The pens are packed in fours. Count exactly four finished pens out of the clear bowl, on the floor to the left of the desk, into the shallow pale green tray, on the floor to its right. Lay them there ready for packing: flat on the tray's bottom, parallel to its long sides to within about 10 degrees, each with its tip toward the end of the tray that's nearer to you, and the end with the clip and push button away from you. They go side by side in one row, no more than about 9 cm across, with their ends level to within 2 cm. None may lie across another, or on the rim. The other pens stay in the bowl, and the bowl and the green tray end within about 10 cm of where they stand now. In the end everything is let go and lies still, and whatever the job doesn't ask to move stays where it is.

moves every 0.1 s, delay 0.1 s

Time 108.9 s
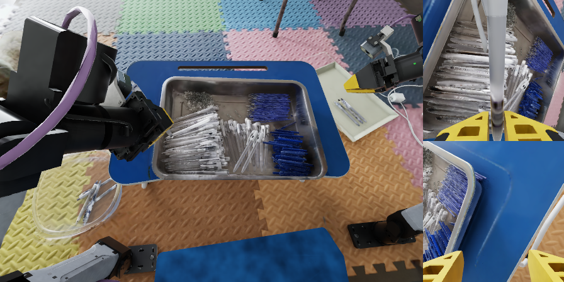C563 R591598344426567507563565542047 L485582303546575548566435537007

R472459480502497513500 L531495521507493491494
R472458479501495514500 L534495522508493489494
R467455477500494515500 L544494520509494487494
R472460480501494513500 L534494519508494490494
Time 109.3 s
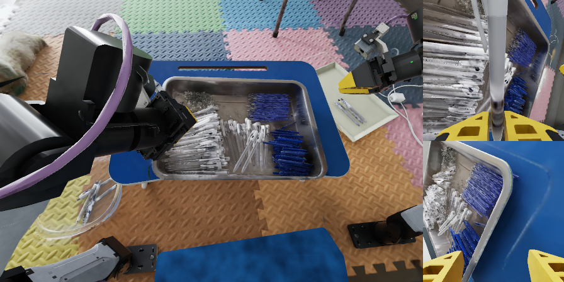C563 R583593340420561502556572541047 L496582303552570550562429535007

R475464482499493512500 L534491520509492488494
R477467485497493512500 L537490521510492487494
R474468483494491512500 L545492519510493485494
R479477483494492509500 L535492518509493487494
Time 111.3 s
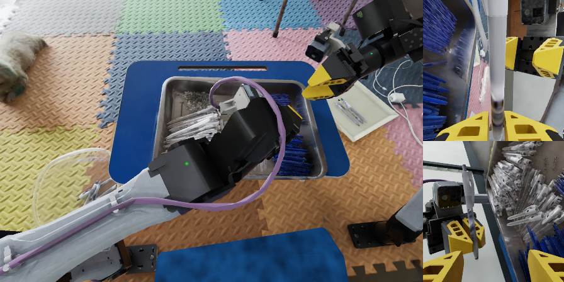C563 R555583328412532465524594525047 L545583310570530565529405513007

R494473483505497508500 L511498507507495494494
R494473483505497507500 L511499507507495495494
R496473484505498507500 L507499507506495496494
R498474485505498506500 L504498506505495496494
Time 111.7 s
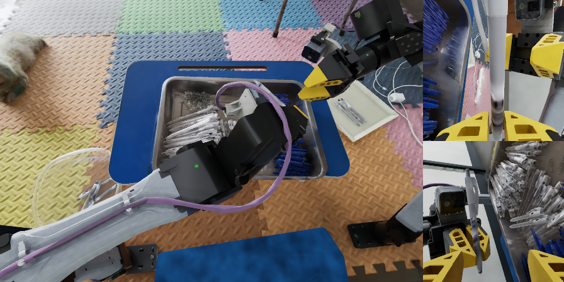C563 R553582327412531465523594525047 L548583311570527566526404511007

R500475486505498506500 L502497506505496497494
R501474486505498506500 L501498505505496497494
R502474486505498506500 L501498505504496498494
R502474486505498506500 L501499505504496498494
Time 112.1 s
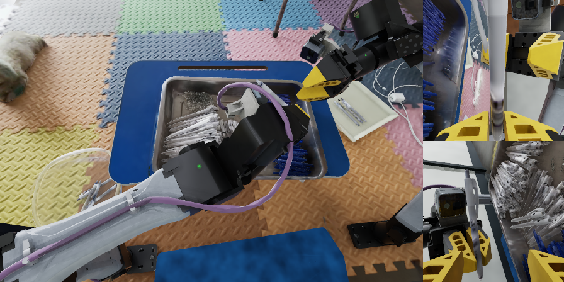C563 R552582327412530464523594524047 L549582311570525567525404510007

R502476487506498506500 L501498504504497498494
R502480489505499505500 L501498503503498498494
R501488494503499503500 L501497502502499498494
R499497500 L501497501
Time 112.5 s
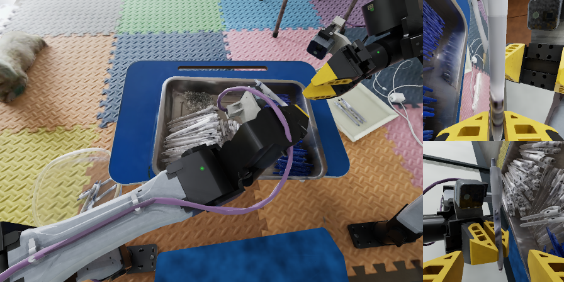C563 R553576323411527464517594529047 L549583312569523569524403508007

R498505504
R498507504
R498509504
R498509504 L500502499
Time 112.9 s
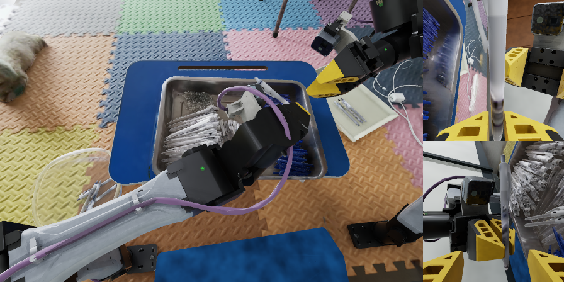C563 R553574322410526464515594531047 L549582313569521570523403506007

R498509504
R498508504
R499507503
R500504501
hold
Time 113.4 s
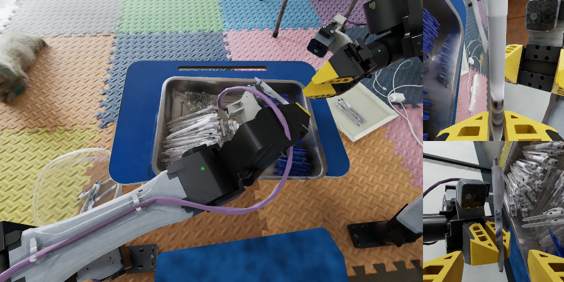C563 R552576323411527464517594529047 L549582313569521570523403506007

hold
hold
R492503497502500501500
R483507495503500501500
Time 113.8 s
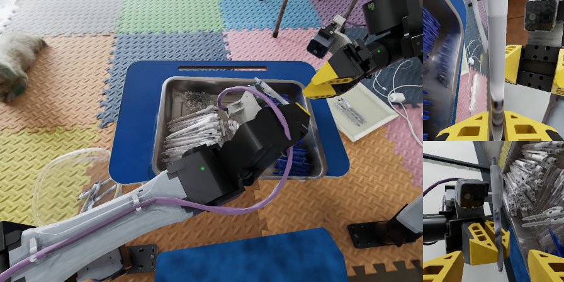C563 R552576323411527464517594528047 L549582313569521570523403507007

R477508493504500502500
R478500492507501503500
R483491495509502505500
R491485497510503505500
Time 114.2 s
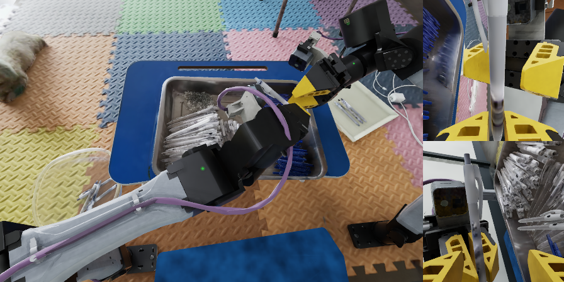C563 R545583321413528460519595525047 L549582313569521570523403507007

R497483499509503505500
R501485499508503504500
R502486499507503503500
R502487498506502503500
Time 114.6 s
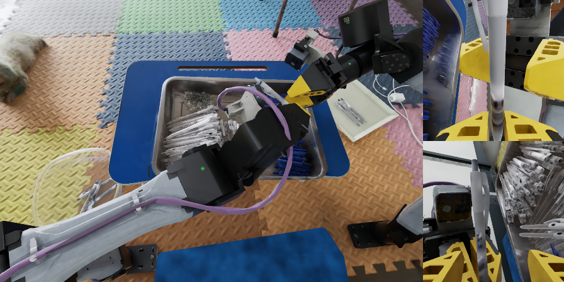C563 R543583321412527461517594528047 L549582313568521570523403507007

R503487498506502503500
R503488498505502503500
R498493497504501502500
R493500498
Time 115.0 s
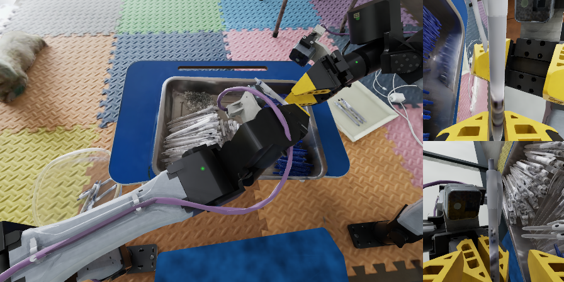C563 R544579320411527464515594532047 L549582313568521570523403507007

R490505499
R491507500
R492506501
R492507501
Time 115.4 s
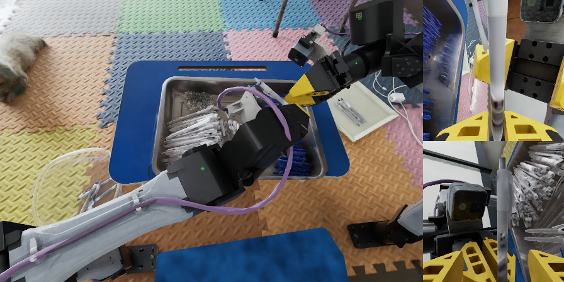C563 R542579319411527464514593534047 L549582313568521570523403507007

R492507500
R493506500
R495504501
R497503502
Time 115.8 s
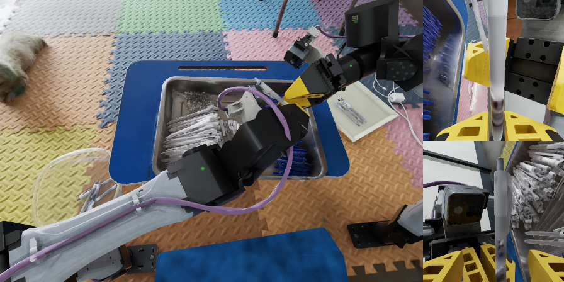C563 R540580318411527464514593533047 L549582313568521570523403507007

R498504502
R498504502
R498504502
R498504501
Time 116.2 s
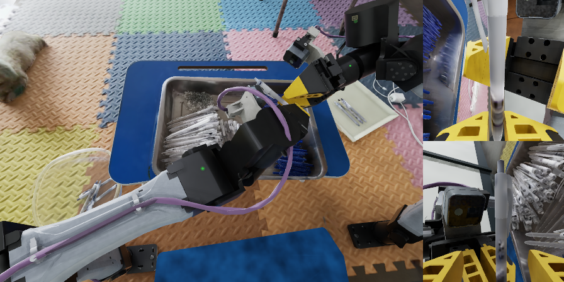C563 R540580318411527464514593534047 L549582313568521570523403507007

R499503501
R499503501
R499503502
R499503501
R499503501
R499503502
R499503501
R499503501
R499503501
R499503501
R499503501
R499503501
R499503501
R499503501
R499503501
R499502501
R499502501
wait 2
R501499500500500500460
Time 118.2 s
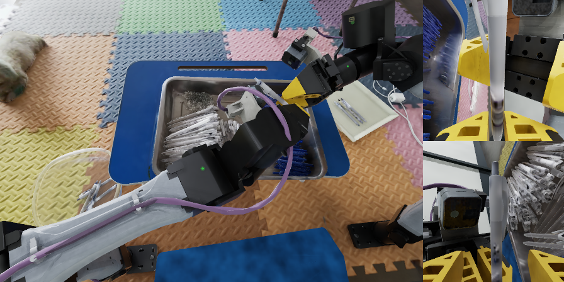C563 R539581318411527464515593533047 L549582313568521570523403507007

R501499500500500500460
R501499500500500500472
R501498499500500500492
R501498499500500500493
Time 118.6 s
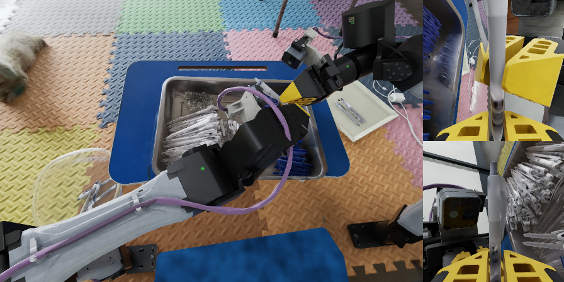C563 R539581319411527464515593533007 L549582313568521570523403507007

R501499499500500500493
R501498499500500500493
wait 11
L500500500500500500517
L499500500500500500517
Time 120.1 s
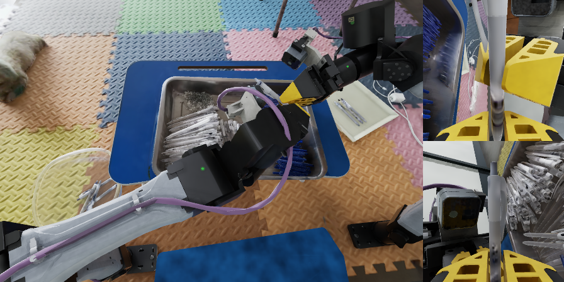C563 R539581318411528464516593533007 L549582313568521570523403507008

L499499499500500500514
L498499498
L490497490
L482495483
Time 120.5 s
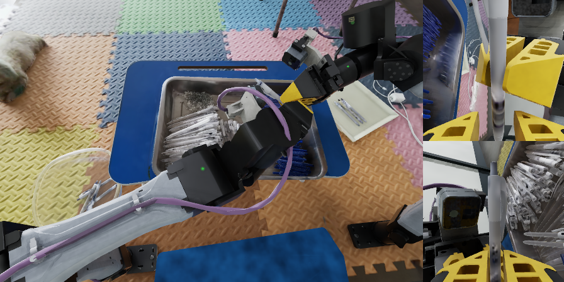C563 R540581318411528464516593532007 L549583312568521570523403507023

R510496505 L469491478501499499500
R521493509 L459487478502497498500
R524493509502500501493 L460488484502495498500
R532497514507504497493 L458490492502493497500
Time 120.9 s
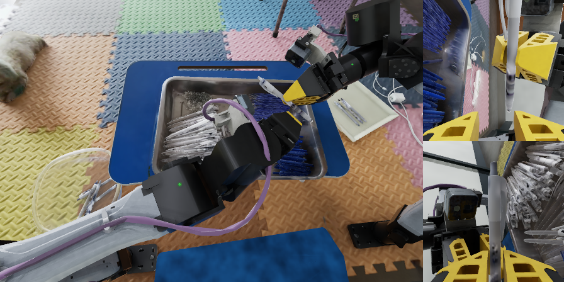C563 R542579319410528465516593533007 L541581305570521569523403507023

R536502514511506494493 L457496497501493498500
R529502510511505494493 L466501501500494499500
R531506511515507492493 L469498503500494498500
R533506510518509490493 L471497505501494498500
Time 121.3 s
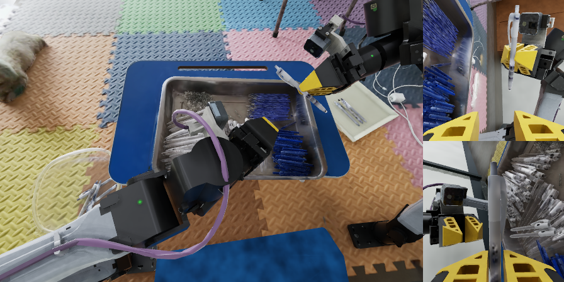C563 R550579325410534473522590539007 L530580302568518571521402506023

R539506512522510487493 L478500505500495499500
R544505513524511486493 L485498504500496499500
R547507514525511485493 L492496503
R548510516525511484493 L494498504
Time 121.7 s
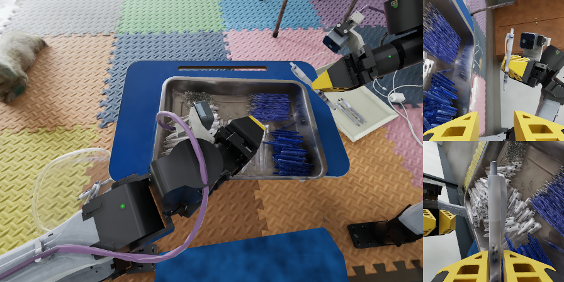C563 R560581330412547489536578551007 L525580302566518573520402506023

R549516518522510483493 L494498504
R548522520520509482493 L495498504
R540522518515507484493 L495498503
R539525517513505484493 L496497502
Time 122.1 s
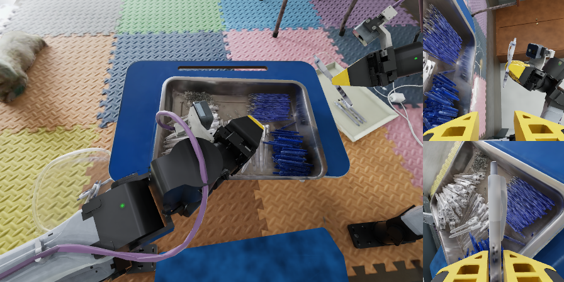C563 R573583335420559509551561561007 L525580303566518573520402506023

R539525517511504485493 L496497501
R543526517511505484493 L497497501
R534520512509503488493 L498498501
R533520510507502488493
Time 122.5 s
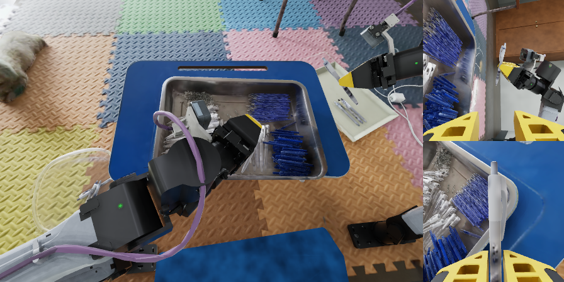C563 R583591342429568520562548562007 L524580303565518574519402507023

R533522511505502489493
R538527514504503487493
R532524510503502489493
R531526510502501489493
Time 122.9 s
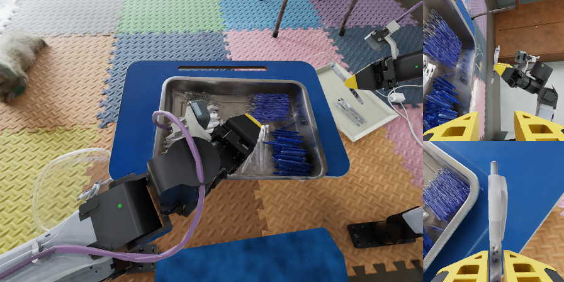C563 R592596347436573525569539562007 L524580303565518574519402507023

R531529511500500490493
R536535514499501489493
R530532511498501490493
R528537512496500490493
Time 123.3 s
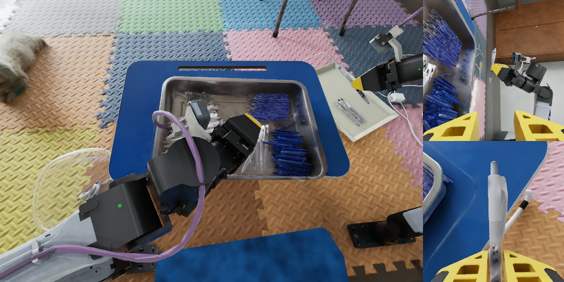C563 R601601351443577529573532561007 L524580303565518574519402507023

R529541514495500490493
R534546517494500489493
R529541513495500491493
R528540513495500491493
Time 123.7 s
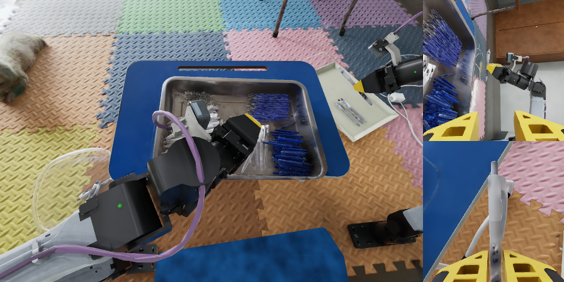C563 R610609355449581528576528559007 L524580303565518574519402507023

R529539513496499491493
R533542518496500491493
R529539515496500492493
R529539515497500492493
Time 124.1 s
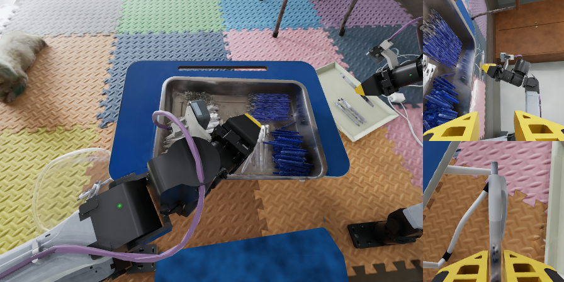C563 R618617359455585526579524557007 L524580303565518574519402507023

R529538516498500491493
R534542519498500491493
R529538516497500492493
R530540516497501491493
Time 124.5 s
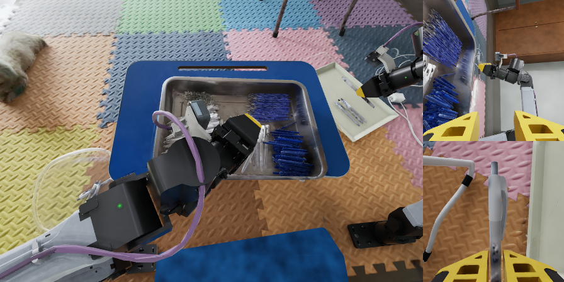C563 R625625364461588525581520555007 L524580303565518574519402507023

R531539515498501490493
R535541518498501489493
R531538514498501491493
R531540514497502490493
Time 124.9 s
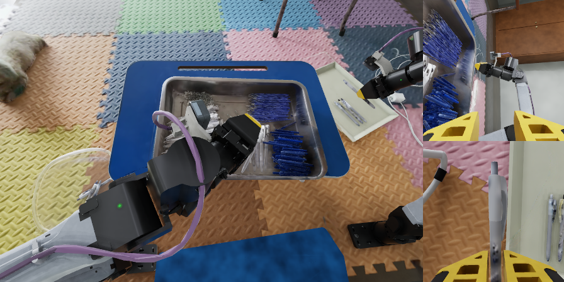C563 R633632369468591525583515553007 L524580303565518574519402507023

R532539515498502489493
R534542516498502489493
R531539513498502490493
R525538509498502492493
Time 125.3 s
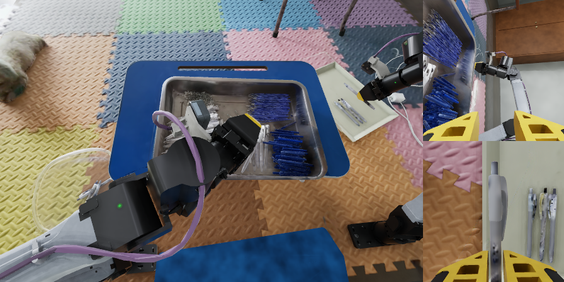C563 R641640373476594525586508551007 L524580303565518574519402507023

R517536505499501494493
R513537503498500495493
R512537502498500496493
R512533502498500496493
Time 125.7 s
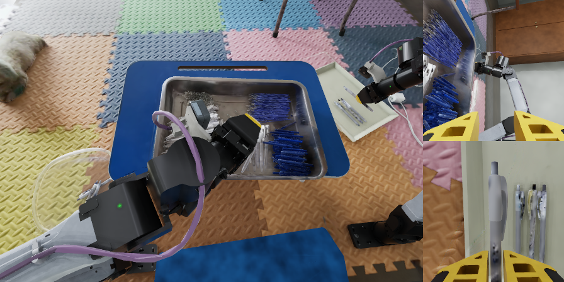C563 R644647375480595526587504550007 L524580303565518574519402507023

R511530501498500496493
R510527500498500497493
R510527499497500497493
R510528498497500497493
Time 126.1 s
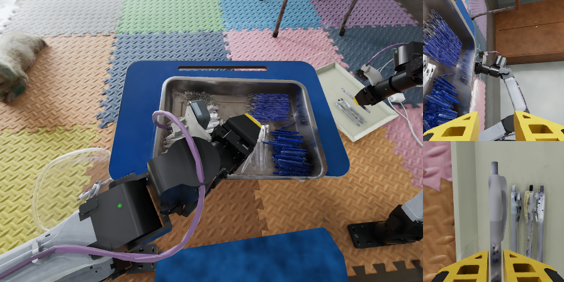C563 R646650377482595527587502550007 L524580303565518574519402507023

R510529498497500497493
R509526496497500497493
R508523496497500498493
R508520496497500498493
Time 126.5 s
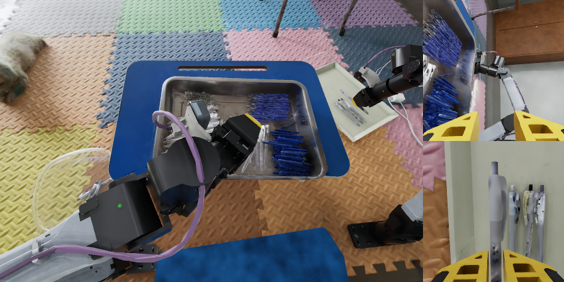C563 R646653377483595527587501550007 L524580303565518574519402507023

R508519496496500498493
R507519495496500498493
R507519495496500498493
R506516495496501498493
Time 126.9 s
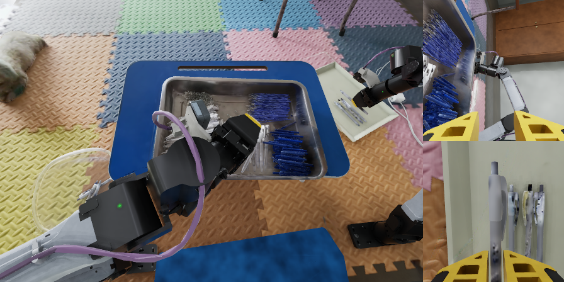C563 R647655377483595527587501550007 L524580303565518574519402507023

R504510497
R502504499
hold
hold
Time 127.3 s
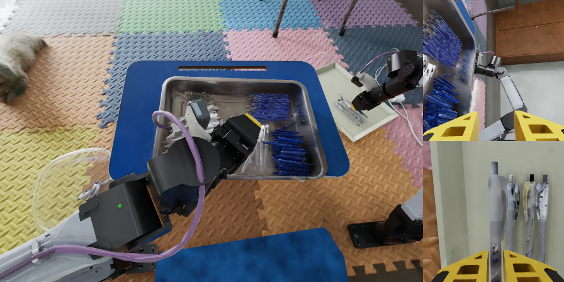C563 R648658376485596524587501549007 L524580303565518574519402507023

hold
R499509500
R499518500
R499524500500501501493
R499524502
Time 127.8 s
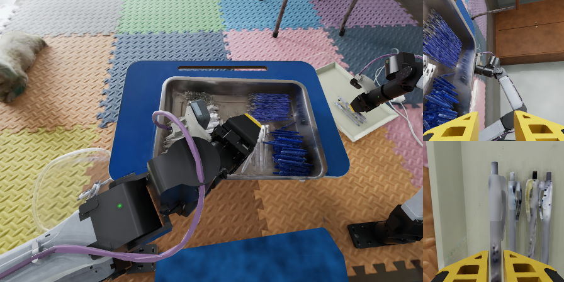C563 R648661375485596524587501549007 L524580303565518574519402507023

R499520504
R500511505
R499504505
R499500504
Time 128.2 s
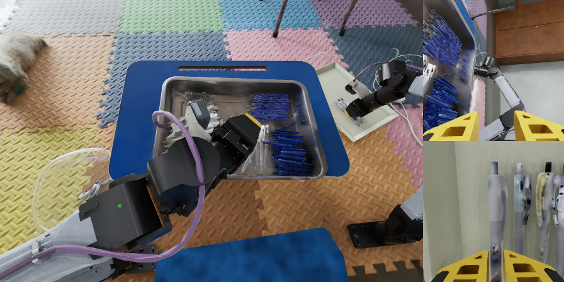C563 R648667375485596523587502549007 L524580303565518574519402507023

R499500503
hold
hold
hold
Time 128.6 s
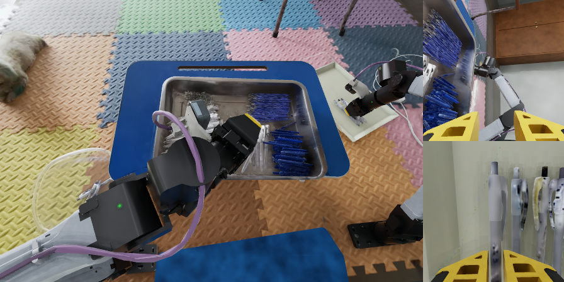C563 R648667376485596524587501549007 L524580303565518574519402507023

R499504500
R499507500
R499509500
R499508499
R499507500
R499507501
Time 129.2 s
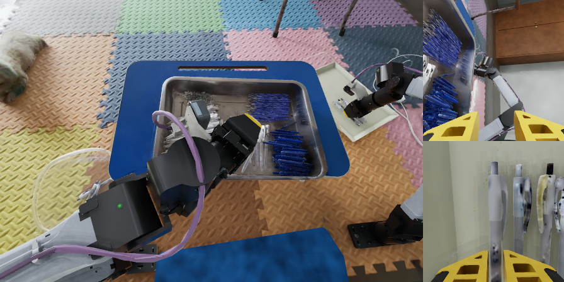C563 R648670376485596524587501549007 L524580303565518574519402507023

R499507501
R499507500
R499504500
hold
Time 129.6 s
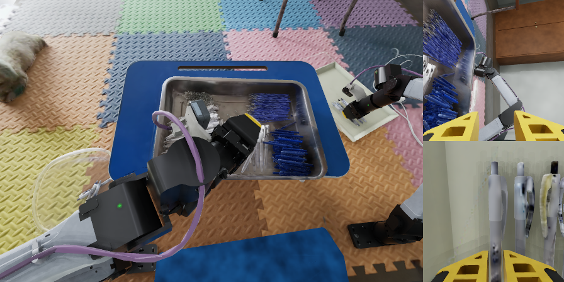C563 R648672376485596524587501549007 L524580303565518574519402507023

hold
hold
R499500500500501501514
R499500499500501501507
R499499499
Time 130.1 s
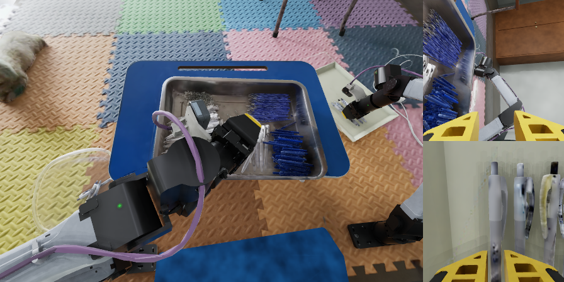C563 R648672376485596525587501549012 L524580303565518574519402507023

R499498499
R499491500
R499486500
R499470499
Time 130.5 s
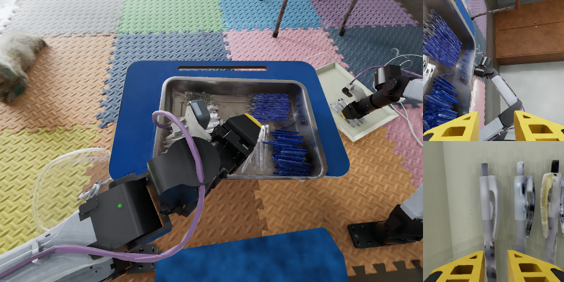C563 R648672376485596524588501548014 L524580303565517574519402507023

R500454499
R502438498
R503427494
R503429489
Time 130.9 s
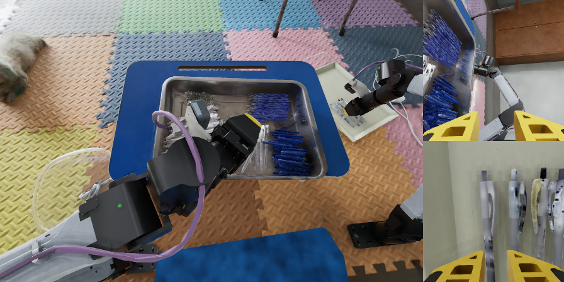C563 R649666377485596523588502548014 L524580303565517574519402507023

R503434486
R501448487
R500460488
R499469490
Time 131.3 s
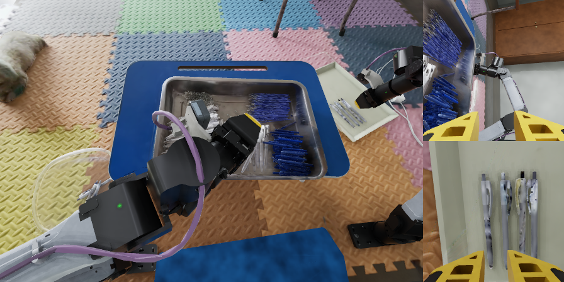C563 R650654376486596524588502547014 L524580303565517574519402507023

R499472493
R499472495503498500500
R499471497504498500500
R498471498505498500500
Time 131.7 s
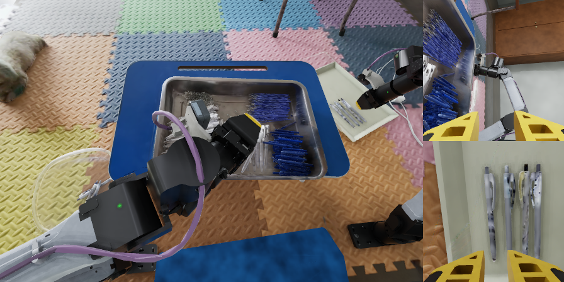C563 R650654374485597521588503546014 L524580303565517574519402507023

R499471498505498500500
R499474499505498500500
R499481500504498500500
R499493499
